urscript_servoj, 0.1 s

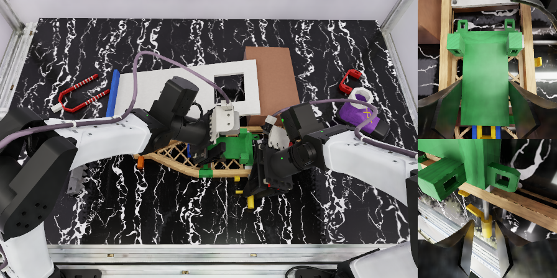R joints 19 93 43 -28 -33 22, 204 -124 27, 0 56 -83, 0 -83 -56, 26. L joints -39 115 65 4 40 35, 312 -54 43, 3 -84 -55, -100 0 -4, 58. Camera -10 -11 724, 45 -1 -89, 0 -100 1
servoj([0.3260, 1.6148, 0.7509, -0.4841, -0.5780, 0.3917]) # right
rq_move(177) # right
servoj([-0.6739, 2.0015, 1.1405, 0.0704, 0.6995, 0.6143]) # left
rq_move(82) # left

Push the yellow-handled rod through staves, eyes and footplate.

servoj([0.3290, 1.6358, 0.7339, -0.4712, -0.5973, 0.3873]) # right
rq_move(180) # right
rq_move(121) # left
